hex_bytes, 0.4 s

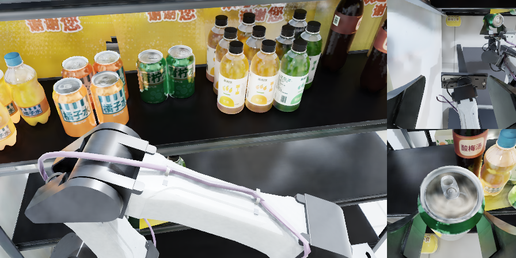R -181 647 397, -16 21 97, 98 13 13, 65. L -359 175 300, -9 89 45, 98 0 18, 87. Camera 486, 0 69 73, 100 0 0

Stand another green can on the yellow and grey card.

75676385980A80E85DBB8800800800800800800000
